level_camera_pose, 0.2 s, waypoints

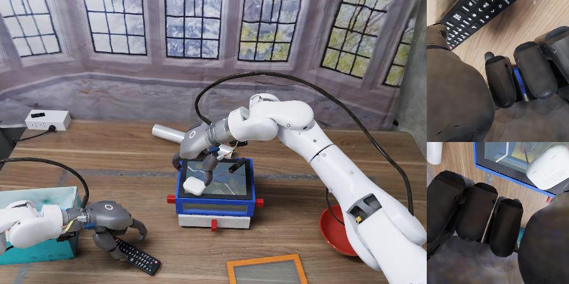R -24 725 642, 9 99 14, 83 0 -56, 72, tips -59 -119 237, -55 -207 237, -17 -140 136, 2 -141 135, 18 -144 125. L -194 859 498, 15 99 -8, 49 0 87, 56, tips -66 132 230, -65 198 229, -28 144 137, -6 148 132, 11 152 128. Camera 918, 2 69 72, 100 -3 0
R494681411509599514583500444072t500500500i500500500m500500500r500500500l500500500 L452715375515599492549500587056t500500500i500500500m500500500r500500500l500500500

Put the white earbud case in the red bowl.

R494683411510599514583500444074 L451715374515599492549500587057
